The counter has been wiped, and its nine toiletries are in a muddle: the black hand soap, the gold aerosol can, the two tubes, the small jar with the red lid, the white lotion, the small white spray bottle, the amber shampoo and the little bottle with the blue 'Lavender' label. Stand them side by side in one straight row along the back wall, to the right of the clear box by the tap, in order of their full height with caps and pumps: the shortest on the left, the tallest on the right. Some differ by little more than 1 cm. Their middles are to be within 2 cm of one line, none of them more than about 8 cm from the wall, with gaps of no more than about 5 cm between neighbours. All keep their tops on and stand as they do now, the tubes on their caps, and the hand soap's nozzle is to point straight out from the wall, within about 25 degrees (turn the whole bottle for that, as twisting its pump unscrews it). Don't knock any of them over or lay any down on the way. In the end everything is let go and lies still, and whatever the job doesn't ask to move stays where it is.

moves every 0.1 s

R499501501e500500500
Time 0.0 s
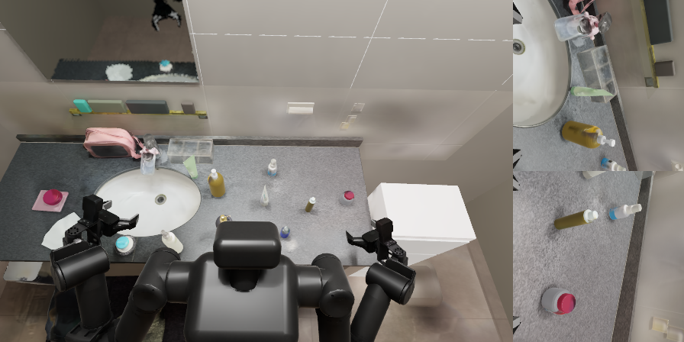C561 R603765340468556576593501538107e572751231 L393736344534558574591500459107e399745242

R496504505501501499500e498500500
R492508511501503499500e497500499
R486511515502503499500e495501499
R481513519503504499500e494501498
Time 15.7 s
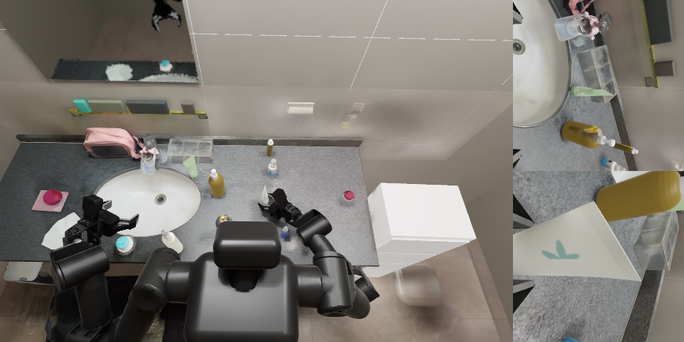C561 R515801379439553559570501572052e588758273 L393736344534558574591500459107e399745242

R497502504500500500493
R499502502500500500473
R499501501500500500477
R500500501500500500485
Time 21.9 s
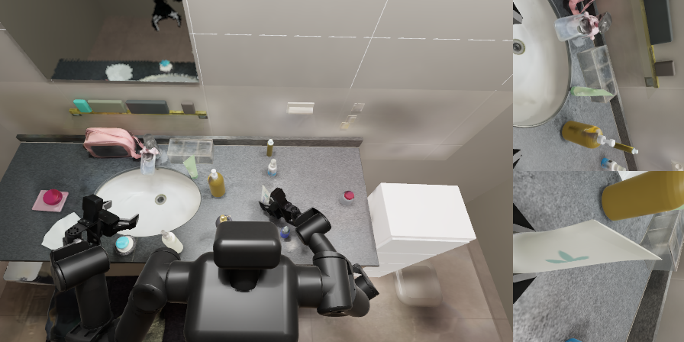C561 R515802379440556558569500572035e589757274 L393736344534558574591500459107e399745242

R509490491
R508491493
R505494495
R502497497
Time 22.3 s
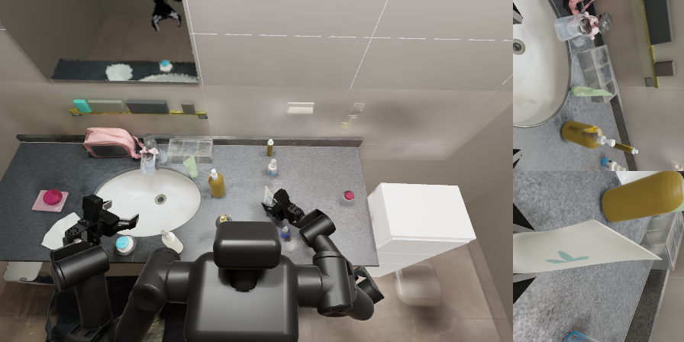C561 R518799377440556558569500572035e591756272 L393736344534558574591500459107e399745242

hold
hold
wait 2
R507498515501505500490e496503505
R526493552503516499490e484508521
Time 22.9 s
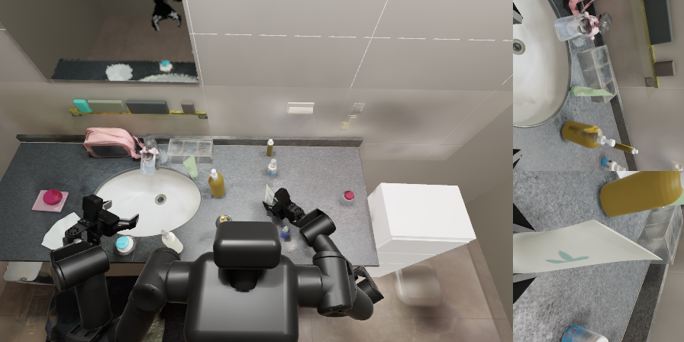C561 R521798381445556562574499567035e589757274 L393736344534558574591500459107e399745242

R546484590504529498490e470513541
R555473605503535500490e461511556
R549468595501533502490e458504561
R535471572499527503490e463498554
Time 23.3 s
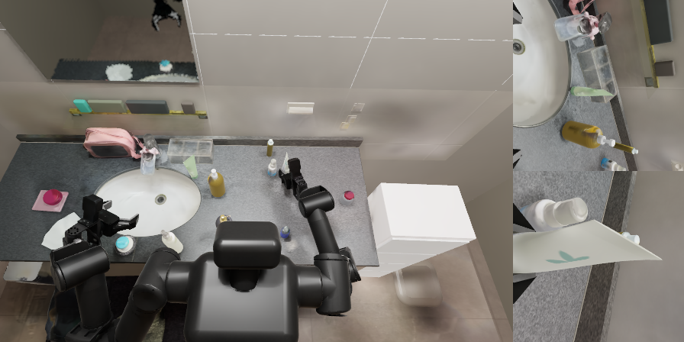C561 R540792415476555580595497531035e577760291 L393736344534558574591500459107e399745242

R517480543498516504490e475495537
R505490518499506502490e490497516
R501497505
hold
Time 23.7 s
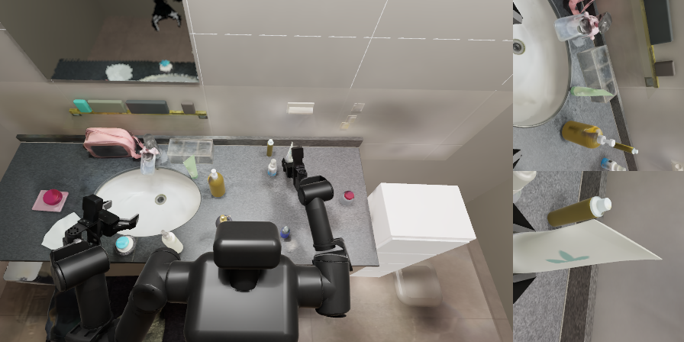C561 R545786425486556582599500517035e571759301 L393736344534558574591500459107e399745242

hold
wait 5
R499503504
R499506509
R498507511
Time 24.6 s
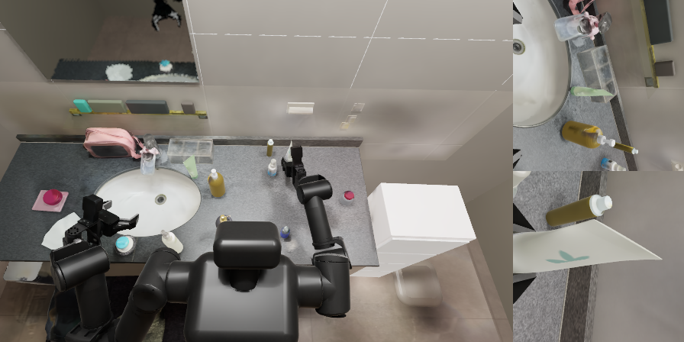C561 R544788428486556581599500517035e570758302 L393736344534558574591500459107e399745242

R498506511
R497506511e507494510
R498506511e508493511
R501507511
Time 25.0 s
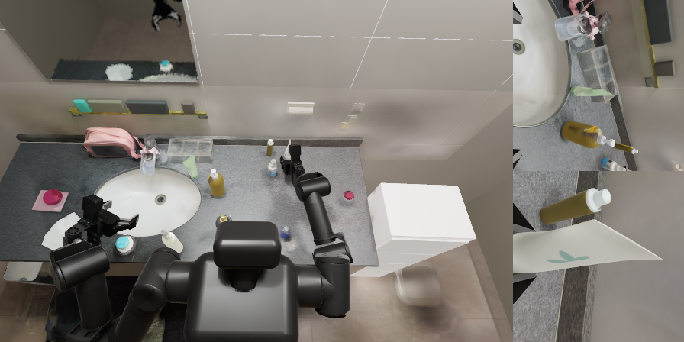C561 R543791432486556581599500517035e571756306 L393736344534558574591500459107e399745242

R498507511
R497506511
R498506511
R498506512e504492511
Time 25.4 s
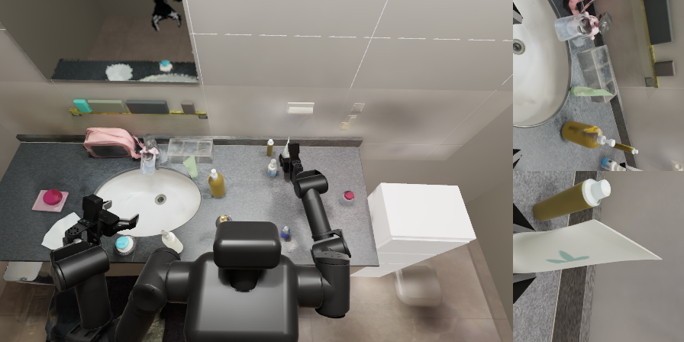C561 R543794436486556581599500517035e570755309 L393736344534558574591500459107e399745242

R498507511e504491512
R500506512
R499507511
R498506511
